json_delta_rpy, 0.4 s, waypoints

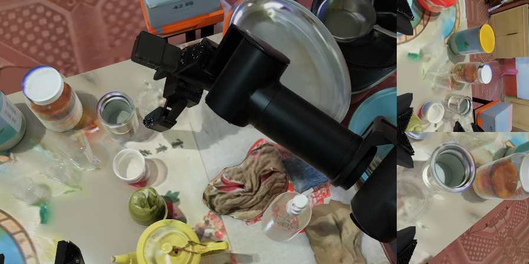R 596 -25 62, 30 50 -82, 86 -51 0, 82. L 367 229 207, 79 -11 -61, -15 -99 -2, 82. Camera 188 25 977, 31 -12 -94, -36 -93 0

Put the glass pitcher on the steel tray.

{"right": {"position": {"x": 0.6, "y": -1.4, "z": -0.8}, "rotation": {"roll": -0.3, "pitch": -0.1, "yaw": -0.4}, "grip": 0.66}}
